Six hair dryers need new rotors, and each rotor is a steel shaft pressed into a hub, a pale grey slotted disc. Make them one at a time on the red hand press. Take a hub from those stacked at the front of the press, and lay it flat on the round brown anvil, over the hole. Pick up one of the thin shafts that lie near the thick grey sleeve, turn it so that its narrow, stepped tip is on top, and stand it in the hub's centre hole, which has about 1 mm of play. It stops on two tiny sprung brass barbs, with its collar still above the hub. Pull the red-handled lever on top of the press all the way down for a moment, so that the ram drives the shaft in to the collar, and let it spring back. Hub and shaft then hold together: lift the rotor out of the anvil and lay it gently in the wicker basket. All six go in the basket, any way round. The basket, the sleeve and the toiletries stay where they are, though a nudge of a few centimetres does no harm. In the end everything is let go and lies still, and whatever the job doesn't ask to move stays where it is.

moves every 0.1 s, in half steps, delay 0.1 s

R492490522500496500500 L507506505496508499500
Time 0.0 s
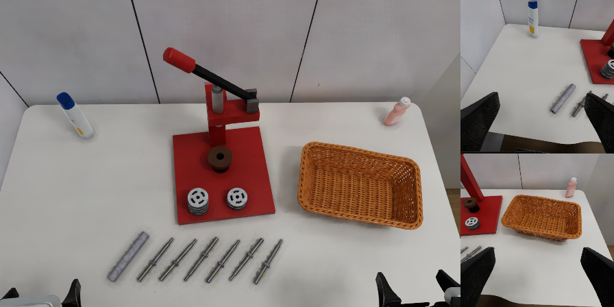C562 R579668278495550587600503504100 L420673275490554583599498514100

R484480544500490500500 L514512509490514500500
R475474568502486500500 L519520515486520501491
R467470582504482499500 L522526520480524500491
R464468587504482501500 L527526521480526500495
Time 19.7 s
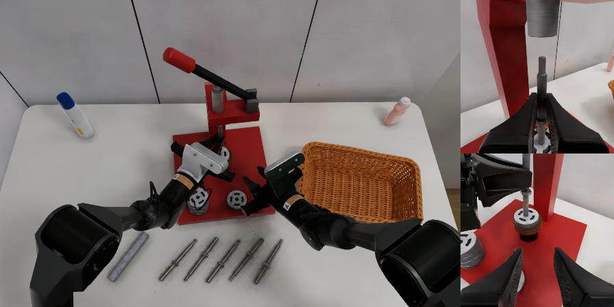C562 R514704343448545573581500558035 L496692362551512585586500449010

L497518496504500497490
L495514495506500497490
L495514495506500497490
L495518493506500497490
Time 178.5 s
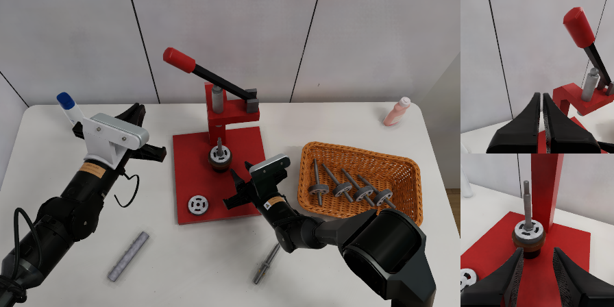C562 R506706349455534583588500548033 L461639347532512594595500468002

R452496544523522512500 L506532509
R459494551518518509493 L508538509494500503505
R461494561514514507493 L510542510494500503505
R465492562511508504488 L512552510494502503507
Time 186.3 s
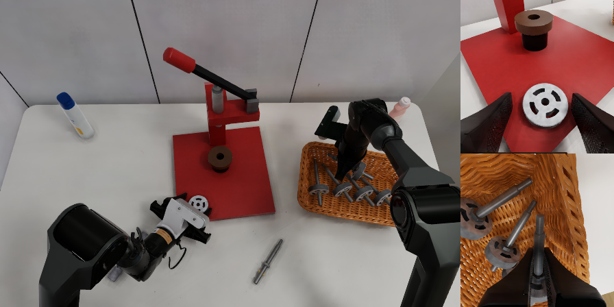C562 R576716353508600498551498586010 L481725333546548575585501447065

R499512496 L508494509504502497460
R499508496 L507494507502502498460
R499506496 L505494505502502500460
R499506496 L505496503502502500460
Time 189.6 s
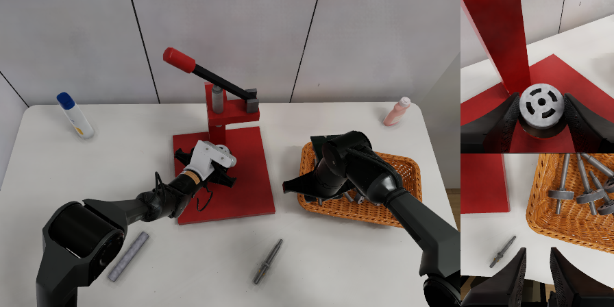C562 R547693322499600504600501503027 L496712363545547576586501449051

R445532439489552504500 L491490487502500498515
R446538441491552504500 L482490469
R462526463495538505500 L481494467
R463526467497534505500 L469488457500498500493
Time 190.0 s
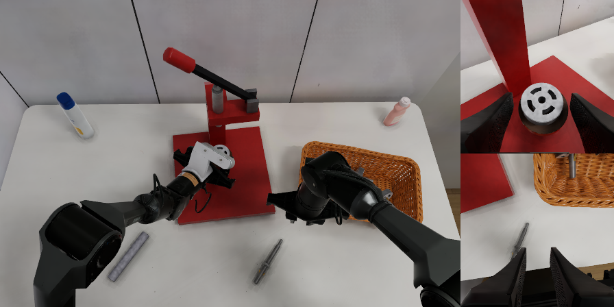C562 R539699311499600497597500476027 L495711361545546577586501449066

R461530467497532505500 L457482445500498498493
R462532465494534503500 L452480442
R462538465494534501500 L450480445498500500483
R465542466494532501500 L452484450498500500483
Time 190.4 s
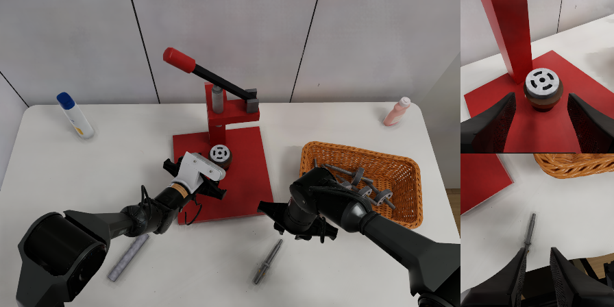C562 R533703305497600496592501460027 L489708353545546577586501449056

R468542470494528501500 L454486454498500498491
R473538475494524501500 L462490461
R480526483496516501500 L474494472
R488524490496510501500 L479496478500500498491
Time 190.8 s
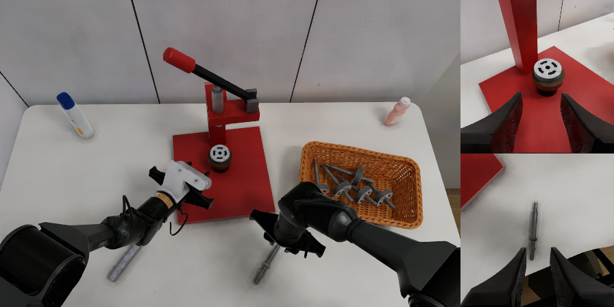C562 R529709300497600494585500448027 L482705347545546577586501449044

R493524493498508500500 L482498481500498500491
R495526495498506500500 L484498481498498500495
R495524495 L484498483
R495522497 L482498483
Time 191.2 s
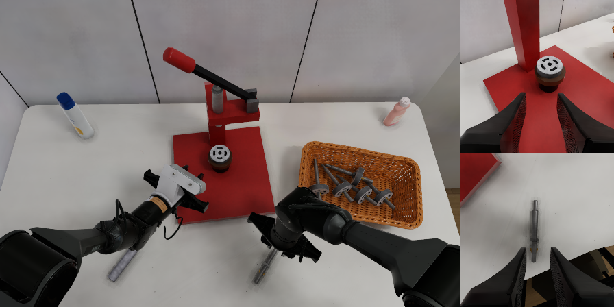C562 R528712299497600494584499445027 L480704344545545577586501449035

R495522495 L482500483
R495522495498504500500 L484502483
R495518497 L487502486
R495512497 L492504489
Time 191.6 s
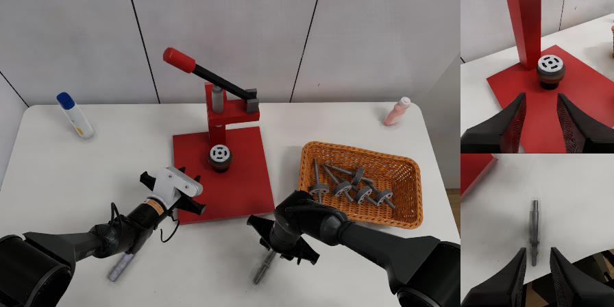C562 R528715299497600494583499445027 L478703343545546577586501449035

R498508498 L494504491
R497506496 L494504491
R499504496 L495504493
R499504496 L496502493
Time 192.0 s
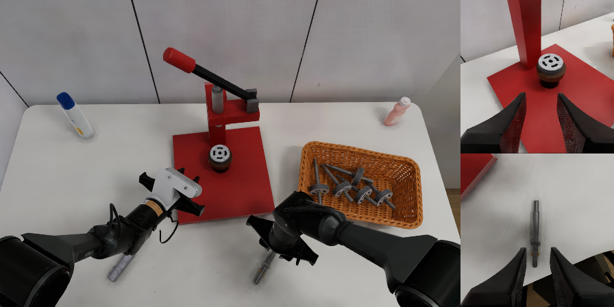C562 R527716299497600494583500444027 L478703342545546577586502449035

R500504498 L497502494
L497500496
hold
hold
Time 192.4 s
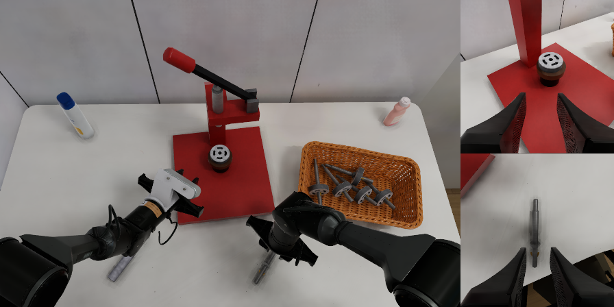C562 R527717299497600493583499444027 L477703342545546577586501449035

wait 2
R498518500
R494536501498502498500
R492556502
R490568500
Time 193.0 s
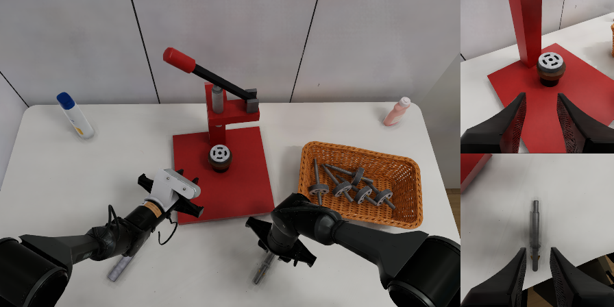C562 R527720299497600492582498443027 L477703342545546577586501449035

R492562500
R494552499
R496530499
R496518501
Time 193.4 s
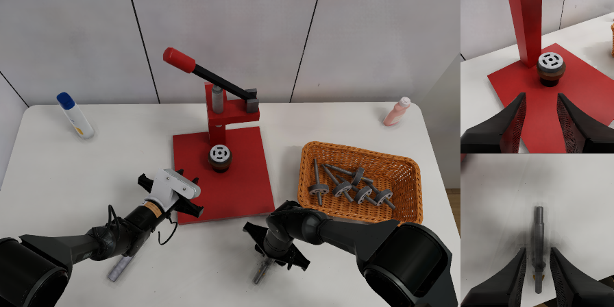C562 R526730299497600492582498442027 L477703341545546577586501449035

R498508498500498500489
R498502498500498500489
R498500498500498500494
hold
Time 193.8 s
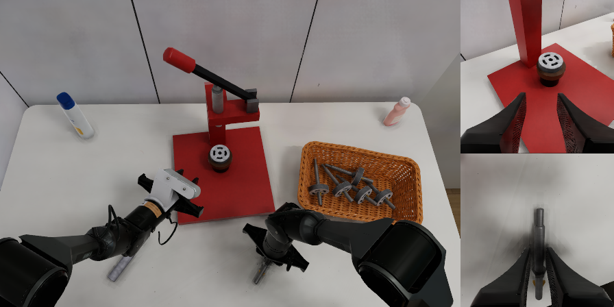C562 R526732299497600492582498442017 L477703341545546577586501449035

hold
hold
R500500500500498500483
R500500500500498500483
R500500500500498500490
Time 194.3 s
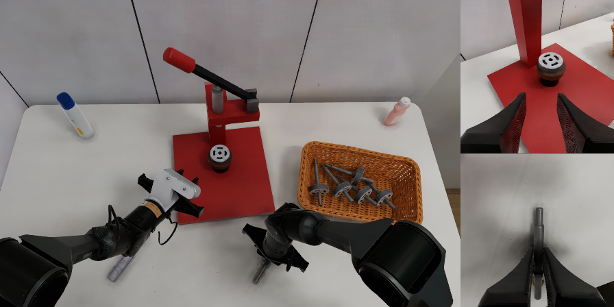C562 R526732298497600492582498442010 L477703341545546577586501449035

R500500500500500500491
R498500502500500502491
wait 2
R502474502
R505448505
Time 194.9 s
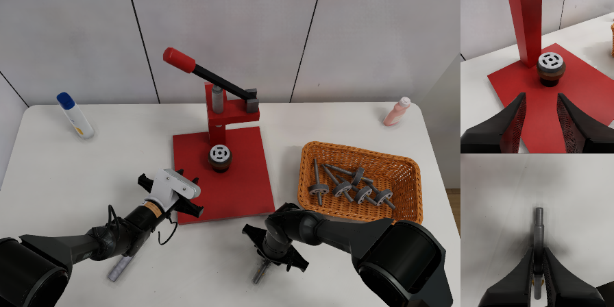C562 R525732298497600492582498443010 L477703341545546577586501449035

R504414511502500502491
R505390517505500503491
R502394532516492509491
R503408544526484517491
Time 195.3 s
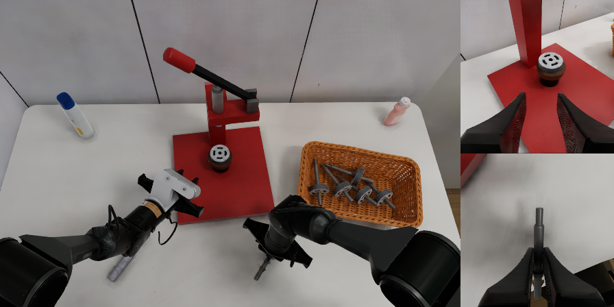C562 R525720299495600493582500443010 L477703341545546577586501449035

R500432553532476520490
R499448555537472521490
R497460556540472519490
R497464556544472518490
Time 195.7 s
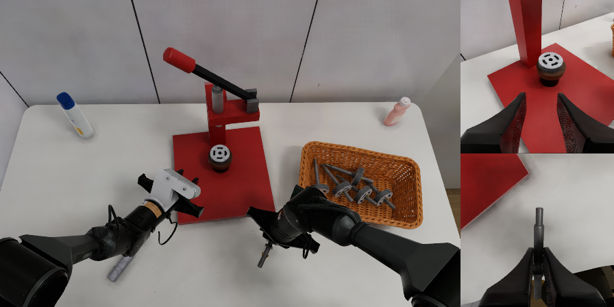C562 R525710306485599506588517455010 L477703341545546577586501449035

R495464556546474517490
R495462556548474515490
R495460558547474513490
R495460558549474511490
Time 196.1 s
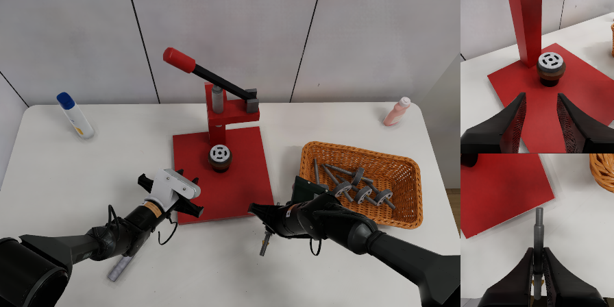C562 R524707313473593524590533473010 L477703341545546577586501449035

R495458558551476508490
R493458556553478508490
R493456556552478506490
R493454556554478504490
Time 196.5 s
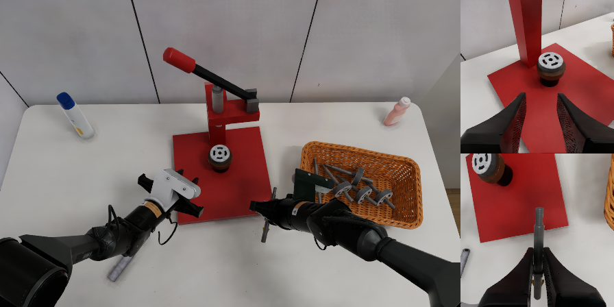C562 R523704321465584541591541493010 L477703341545546577586501449035

R493452556555478501490
R493452556557480501490
R492450554557482499490
R492450554558484497490
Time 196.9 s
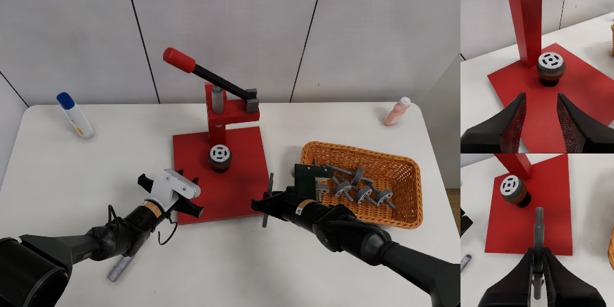C562 R523699328458571556590540516010 L477703341545546577586501449035

R494454554556488495490
R494458552554490493490
R495462546546492495490
R498464539540494494490
